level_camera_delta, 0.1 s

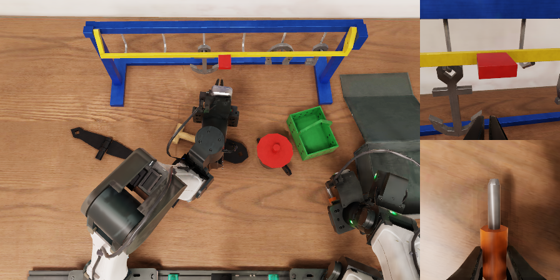R 317 871 136, -10 94 33, 95 -1 32, 19. L 25 720 391, 12 -3 99, 99 -1 -12, 4. Camera 898, 0 94 34, 100 0 0

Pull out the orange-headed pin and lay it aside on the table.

R495508490498500501496 L500500500500500500499
